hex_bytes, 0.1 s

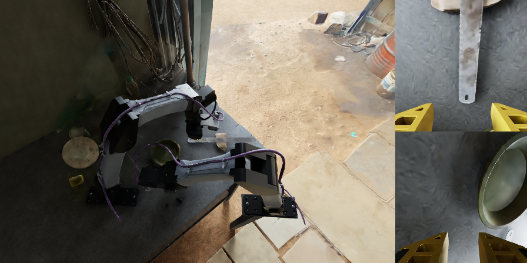R -103 780 265, -10 86 51, -21 -51 83, 22. L -4 753 437, 12 99 1, -2 1 -100, 45. Camera 835, 0 87 50, 100 0 0

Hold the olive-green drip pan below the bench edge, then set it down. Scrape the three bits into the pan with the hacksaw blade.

81980281D800800800C4B80080381C800800800860
